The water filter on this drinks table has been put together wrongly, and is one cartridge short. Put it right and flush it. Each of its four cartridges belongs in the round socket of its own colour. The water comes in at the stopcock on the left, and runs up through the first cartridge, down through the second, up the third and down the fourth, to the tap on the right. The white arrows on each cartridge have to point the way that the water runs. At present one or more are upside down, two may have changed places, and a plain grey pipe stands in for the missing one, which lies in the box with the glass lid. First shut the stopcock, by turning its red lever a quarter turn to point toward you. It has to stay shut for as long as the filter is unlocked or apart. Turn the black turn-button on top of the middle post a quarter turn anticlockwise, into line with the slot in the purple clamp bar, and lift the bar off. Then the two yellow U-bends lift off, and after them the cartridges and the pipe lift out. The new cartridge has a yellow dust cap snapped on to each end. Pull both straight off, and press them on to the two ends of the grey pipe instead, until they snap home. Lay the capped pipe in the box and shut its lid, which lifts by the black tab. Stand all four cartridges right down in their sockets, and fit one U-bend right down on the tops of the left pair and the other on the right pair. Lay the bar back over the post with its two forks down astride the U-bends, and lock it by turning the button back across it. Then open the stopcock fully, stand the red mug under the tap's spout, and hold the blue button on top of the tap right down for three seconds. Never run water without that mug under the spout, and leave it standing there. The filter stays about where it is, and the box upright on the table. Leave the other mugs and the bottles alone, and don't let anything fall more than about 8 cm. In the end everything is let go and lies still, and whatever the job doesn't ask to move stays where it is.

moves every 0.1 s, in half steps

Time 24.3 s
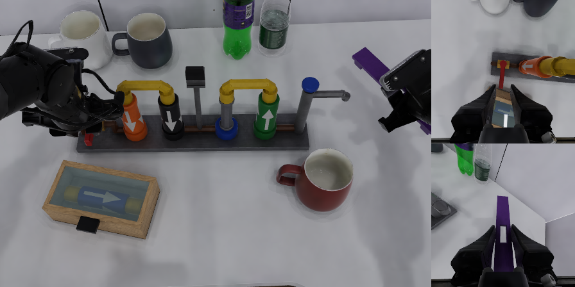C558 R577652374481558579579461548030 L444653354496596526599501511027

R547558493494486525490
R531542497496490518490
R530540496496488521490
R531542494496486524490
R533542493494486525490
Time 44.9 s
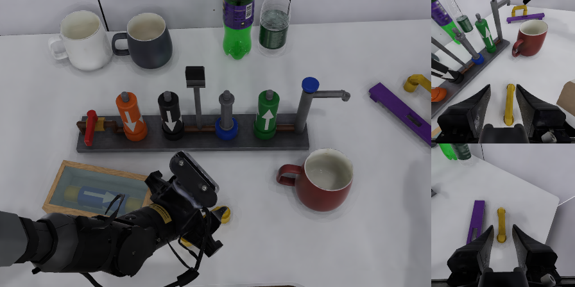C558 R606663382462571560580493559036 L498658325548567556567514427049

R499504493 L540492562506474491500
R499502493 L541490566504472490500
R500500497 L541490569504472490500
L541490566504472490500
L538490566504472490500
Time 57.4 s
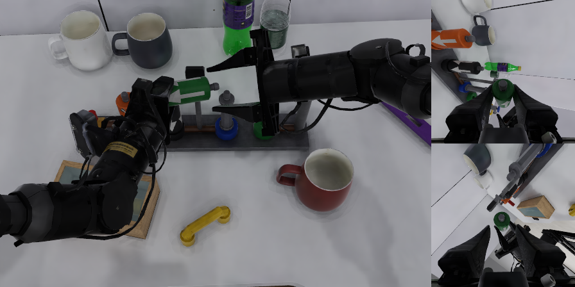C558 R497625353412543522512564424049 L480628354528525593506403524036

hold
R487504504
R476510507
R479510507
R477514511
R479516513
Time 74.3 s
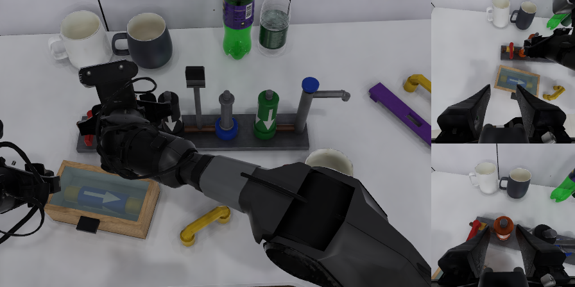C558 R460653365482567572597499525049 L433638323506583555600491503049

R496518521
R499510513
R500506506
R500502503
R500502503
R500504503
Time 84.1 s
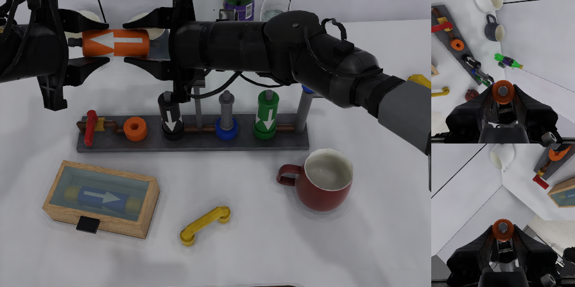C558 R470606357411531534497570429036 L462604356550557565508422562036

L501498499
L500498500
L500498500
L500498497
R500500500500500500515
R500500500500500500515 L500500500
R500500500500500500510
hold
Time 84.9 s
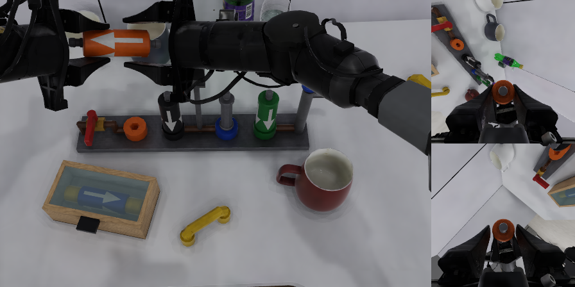C558 R470606358411531534496569428049 L462604356551557565508422562036

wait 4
R523494491
R544488481
R556486477503498497500 L499508501501502507490
R559484474504496496500 L499516504501506516490
R547500479511492489500 L499528507502510527490
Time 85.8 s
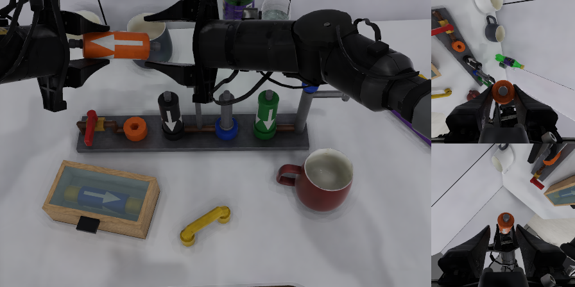C558 R478603355411531535497570429049 L462605356549559565513422561036

R537516483518488479500 L500538511503512534490
R531532486524484470500 L500542514503514540490
R531538486525480466500 L500544514506514542490
R530542487527478465500 L497544517506514545490
R528546489527478462500 L497544520507516544490
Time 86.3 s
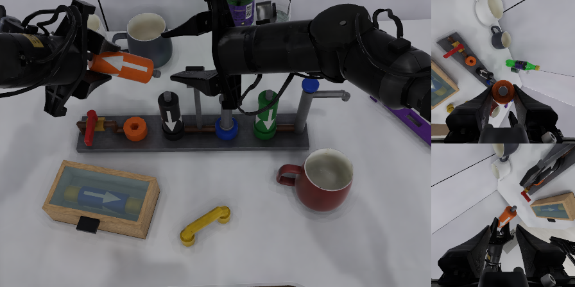C558 R484609353415542530518579441049 L462615358537570560540429558036

R527546490527478462500 L496542521507516544490
R525544494527476462500 L497542520507516544490
R523544494527476462500 L499542521507516544490
R521544496527476462500 L499542521507516544490
R520552497525476460500 L499542521506518542490
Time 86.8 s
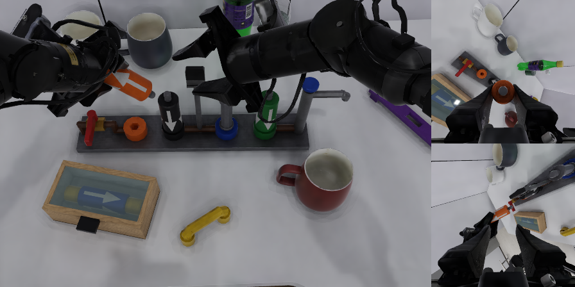C558 R489616352423557527545580461049 L461625360521578559566444550036

R521554499524474462500 L497542520504518544490
R520556500522474460500 L496544518504518544490
R518556499522474460500 L494546517503518545490
R517554497522474460500 L494548517503516545490
R517554500522472460500 L494548517503516545490
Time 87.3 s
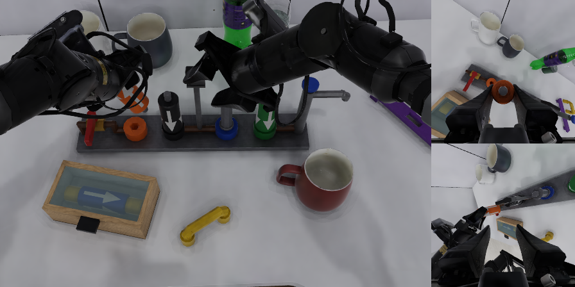C558 R494626352435572524569570482049 L461635363505581558586467539036

R518552501522472460500 L496546518504516547490
R518554501522472460500 L496546518504516547490
R518552501521472459500 L494542517504514544490
R520552503520472460500 L493540516504512541490
R514536503514482472500 L494524511503508528490
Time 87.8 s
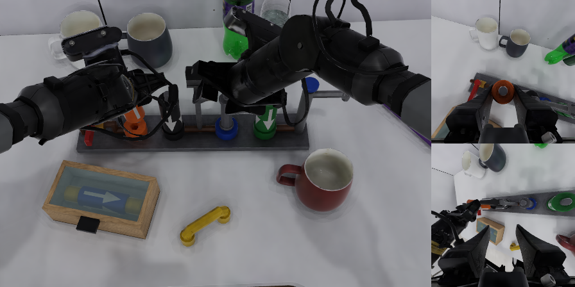C558 R498634353449583525586551505049 L461645366489579560596492528036

R513534501514482474500 L494520509503504520490
R510534501513482476500 L493518507503502514490
R511534503513482476500 L494520506503502511490
R511532503511484477500 L494516503501502510490
R510528504511486480500 L494510500501500507490
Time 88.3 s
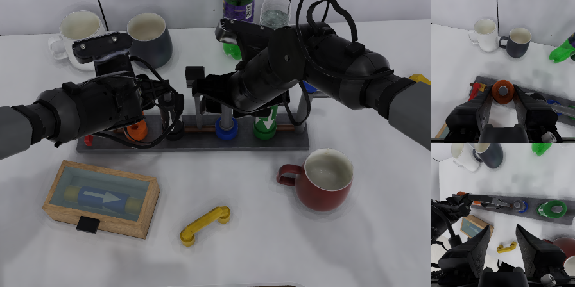C558 R500639353459587526591538517049 L460648368485577562597498526036

R508528503510486482500 L496506499
R506524503508490486500 L497506497
R506524503508490486500 L494506497
R506524503508490486500 L494506497
R506522503506492489500 L494506497
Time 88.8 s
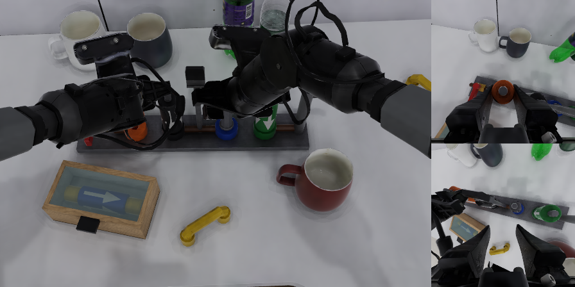C558 R501641353464589528592530524050 L461648368485576563597498526036

R504518501503494492500 L494504497
R503514500503496494500 L496502499
R501512499501496496500
R501512499
R501512499
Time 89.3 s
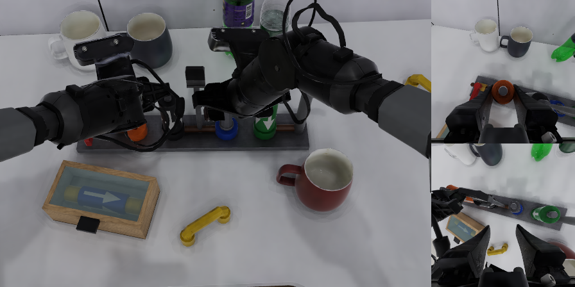C558 R502642353465590528593528526050 L460649367484576562597500526036

R501510499
R500508500
R500504500
hold
hold
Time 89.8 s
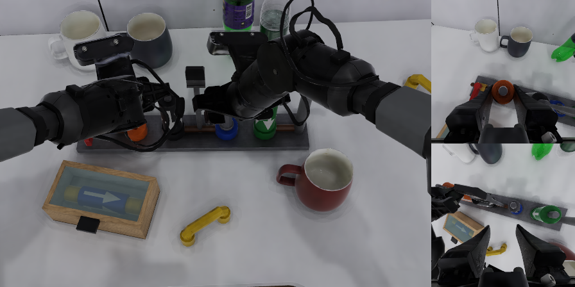C558 R502644353466590528593527527050 L460649367484576562597500526036

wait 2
L499504499
L497510497
L494514497
L497512497
L500506500
hold
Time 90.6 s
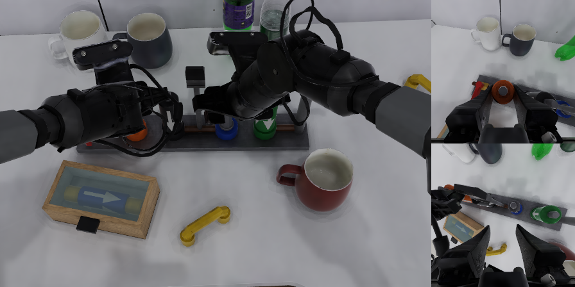C558 R502644353466590528593527527050 L459650367482576562596501527036

hold
hold
hold
L503504503
L501508501499500499490
L501514501
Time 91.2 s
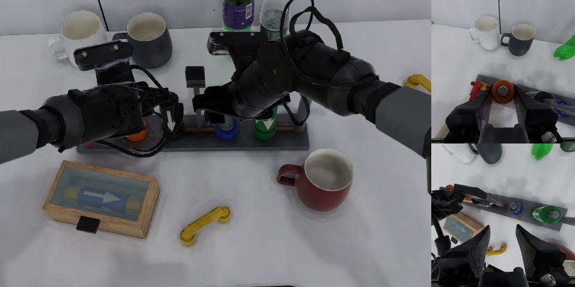C558 R502644353466590528593527527050 L459651367483577562597500526036

L500516503
L499518501
L499520501
L499520501
L499516501
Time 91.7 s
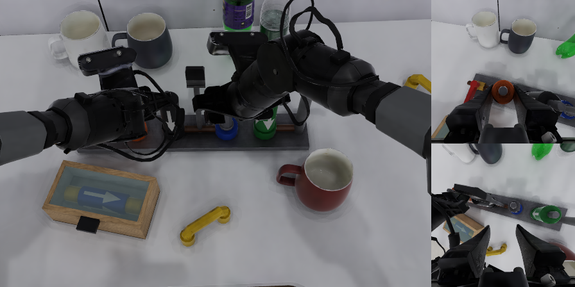C558 R502644353466590528593527527050 L460654367483577562597500526036

L499508501
hold
hold
hold
hold
L500502500499500499515
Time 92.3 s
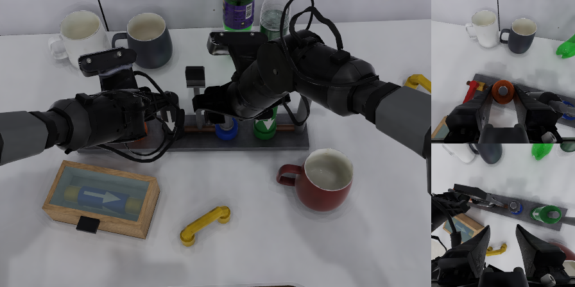C558 R502644353466590528593527527050 L460655367484577562597500526037

L500502500499500499515
L500502500500500500510
hold
hold
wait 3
L503480483
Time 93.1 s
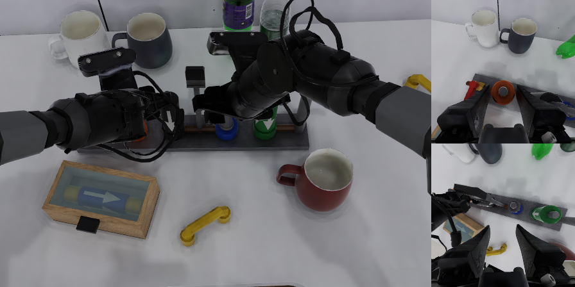C558 R502644353466590528593527527050 L460655367484577562597499526049

L510458467
R508488494500492500500 L510450456499504504500
R518474487500484500500 L510450453499508507500
R528458477500474500500 L503468452497516517485
R535444470499468501500 L496484451496524524485
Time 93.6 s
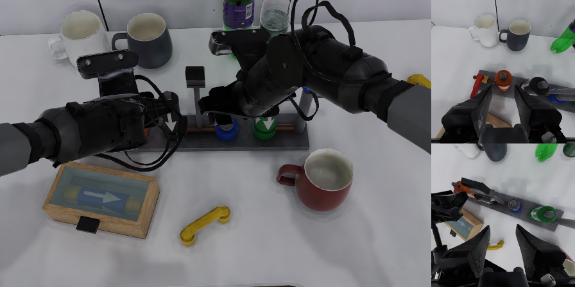C558 R504640351464590525589526537050 L461649359483577561598505521039

R538438465500464503500 L493494448494530531492
R538438459500462503500 L490494448496534535500
R535442462500464506500 L490492448497536537500
R531448463500466506500 L490492448497536537500
R524458470500472506500 L489492449497536537500
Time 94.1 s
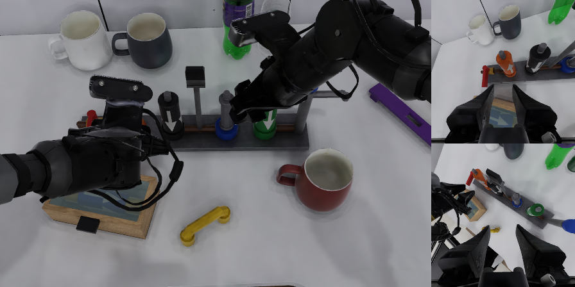C558 R511629346457589516577527558050 L459650348480576562596528497035

R518466473499478504500 L489494449497536537500
R510476482499486504500 L489494449497536537500
R504482490499494504500 L490494451499536535500
R500486494 L489494452497534534500
R500488497 L487494451497534534500
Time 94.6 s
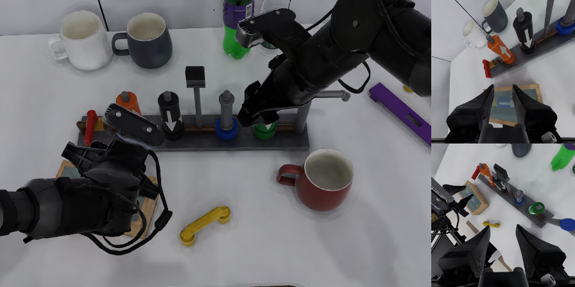C558 R513627343455589512572528564050 L457652337478573564582549472035

R500488497 L487494451499536535500
R500488497 L487494451499536535500
R500490497 L486496452499536535500
R500492497 L486496452499536535500
R500494500 L486498455499536535500
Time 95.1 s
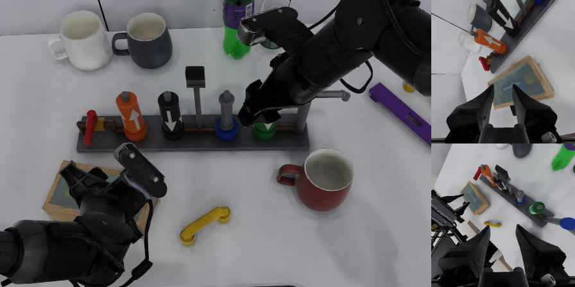C558 R513626343454588512572529563050 L455653327478570567558565451035

L486498455499536535500
L487498456500536534500
L486498458500536534500
L484502459502536535500
L484504462502536535500
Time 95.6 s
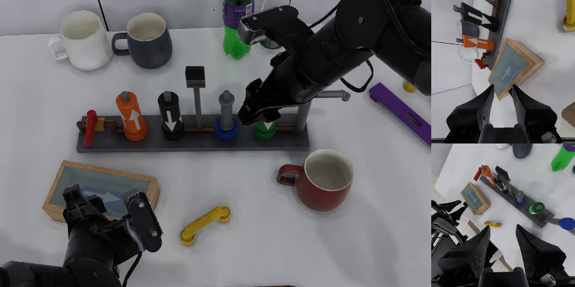C558 R513626343454588512572529563050 L452655317480567571526574438035

L490500476501524524500
L490502482501522521500
L490504482501522521500
L490506482500522523500
L490506484501520521500
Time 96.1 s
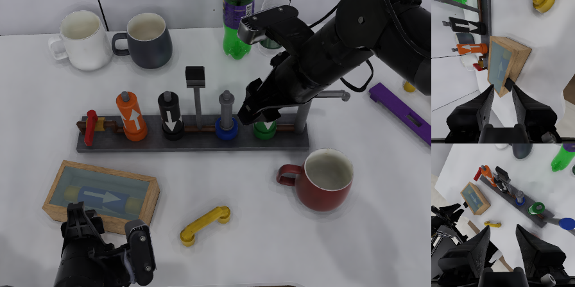C558 R513626343454588512572529563050 L451657312482565574506575434035

L491506486501518521500
L491506489503516520500
L491502492501514516500
L493502493501512516500
L493502493501514516500
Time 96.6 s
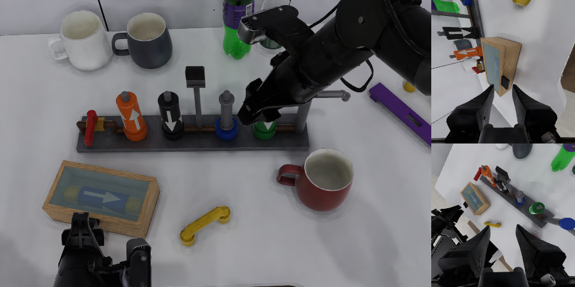C558 R513626343454588512572529563050 L450659310484565575492575434035

L494502494503510511500
L493498499503506508500
L494498500503502506500
L496496501
L496496501
L496496501
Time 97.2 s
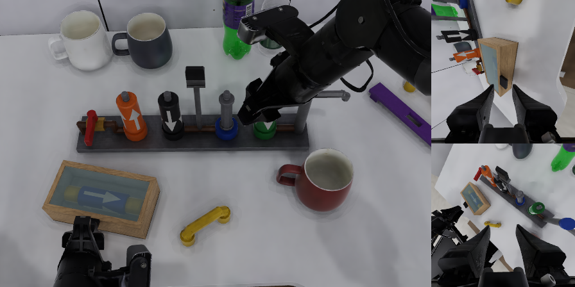C558 R513626343454588512572529563050 L450659309484564575488574434035

L496496501
L496498501
hold
hold
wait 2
L496510513
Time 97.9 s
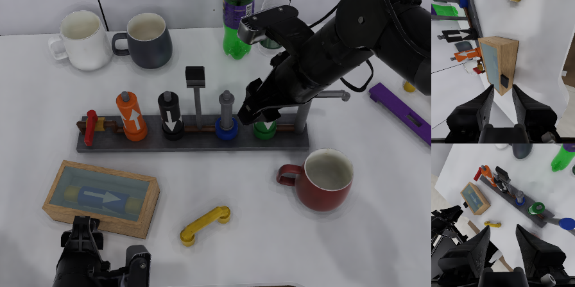C558 R513626343454588512572529563050 L449659309483563576486575435035

L493520527
L492528537
L494534537500500497500
L499522533
L502508527
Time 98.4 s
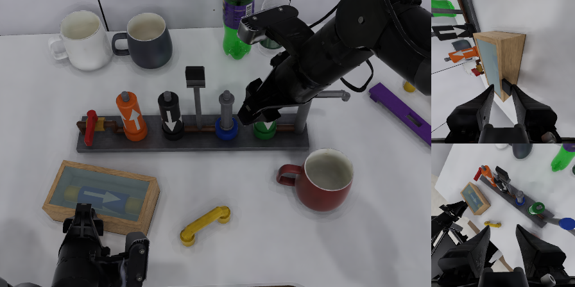C558 R513626343454588512572529563050 L447663316482561577484575436035

L501488516497500494500
L504472510
L507456510500500494500
L507446513501500493500
L510432521501498493500
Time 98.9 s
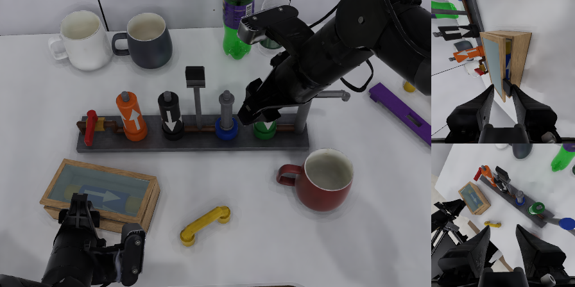C558 R513626343454588512572529563050 L447658318484563576484574435035

L511420528503500492500
L514412542504500493500
L516410552503500494500
L519416564504500493500
L520424571504502493500
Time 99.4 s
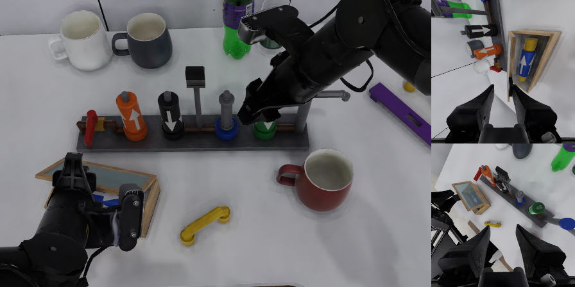C558 R513626343454588512572529563050 L449643327484563576484574435035

L523440579503504492500
L526448585503504492500
L523464562503504492500
L523478565501506493500
L524484572501506493500
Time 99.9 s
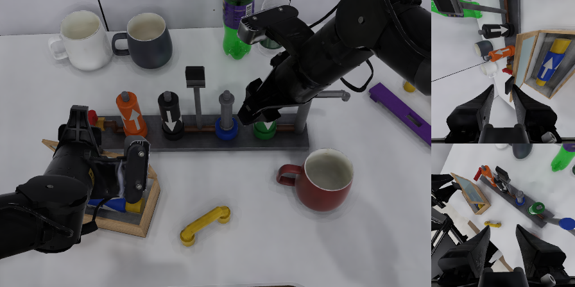C558 R513626343454588512572529563050 L451637340486563576485575435035

L524486564503506492500
L524492558504506493500
L521498555504504493500
L523500554503504492500
L521498547503504492500
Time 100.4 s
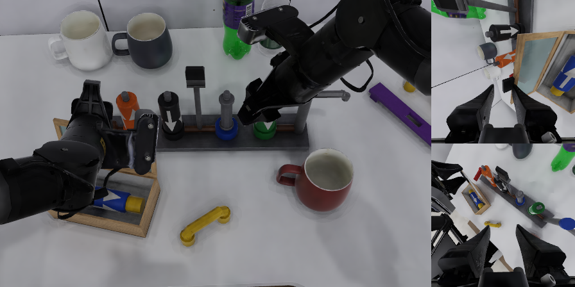C558 R513626343454588512572529563050 L453638350487563576484575435035

L520498540503502492500
L517498534503502492500
L516498530503502492500
L516498527503502492500
L516498527503502492500
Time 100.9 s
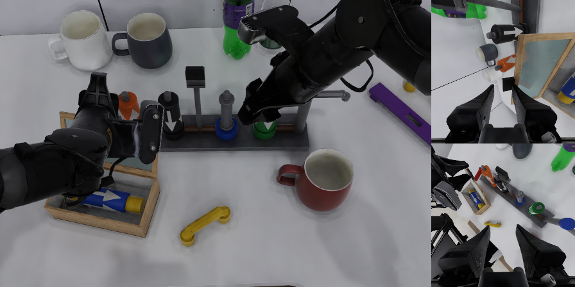C558 R513626343454588512572529563050 L454640355488563576484575435035

L516498527503502492500
L514496523503502492500
L514492517503502492500
L513490513503502492500
L511490511503502492500
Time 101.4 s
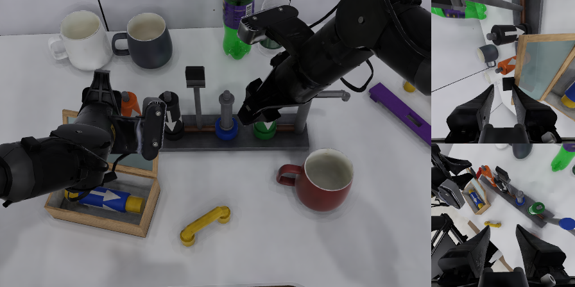C558 R513626343454588512572529563050 L455641357488564576484575435035

L511490511503502492500
L511490511503502492500
L509490508503502494500
L506492506
L503496503
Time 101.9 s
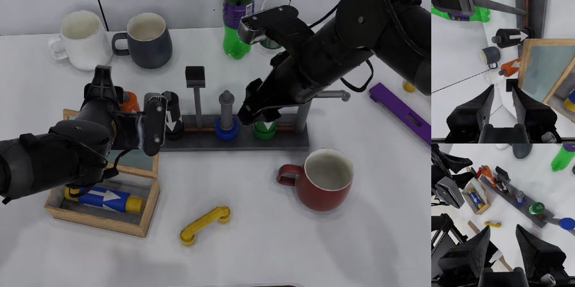C558 R513626343454588512572529563050 L456640358491563577486576436035

hold
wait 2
L501482479
L506466458
L503462446497500500500
L497470441493498501500
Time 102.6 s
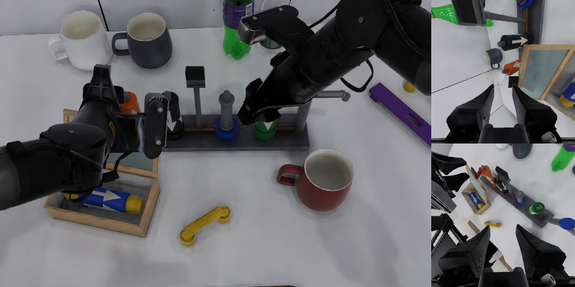C558 R513626343454588512572529563050 L458635353493563577487576437035

L486500446482498504508
L480524452470500504508
L476546453460502506505
L474554452453502504500
L477554452453504502500
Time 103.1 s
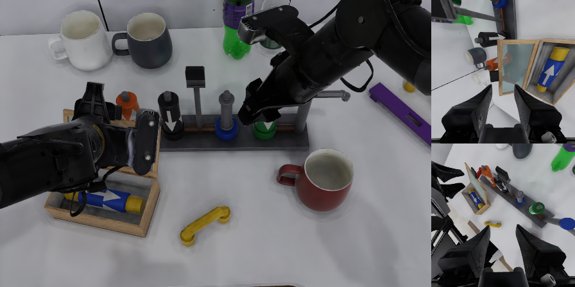C558 R513626343454588512572529563050 L454641344490578561485560421042

L480554452452506500500
L481554453452508500500
L481556453452508500500
L489542463466506500500
L489538466467506499500
